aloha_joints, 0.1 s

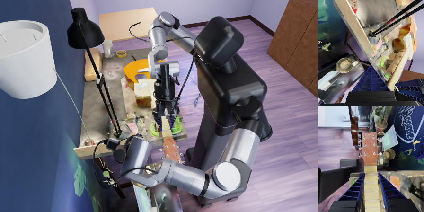R joints 54 -169 -89 -114 -118 48 -94, 289 74 158, 1 46 -89, 100 -2 0, 42. L joints -71 64 -44 -78 115 78 88, 450 120 139, 5 -66 -75, -46 -68 57, 0. Camera 438 573 874, -15 -67 -73, -98 22 0
[-1.238, 1.110, -0.769, -1.362, 2.008, 1.360, 1.529, 0.00, 0.944, -2.947, -1.548, -1.984, -2.059, 0.844, -1.645, 0.41]

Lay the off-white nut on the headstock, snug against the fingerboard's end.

[-1.238, 1.110, -0.769, -1.362, 2.008, 1.360, 1.529, 0.00, 0.960, -2.959, -1.558, -1.968, -2.062, 0.844, -1.671, 0.35]
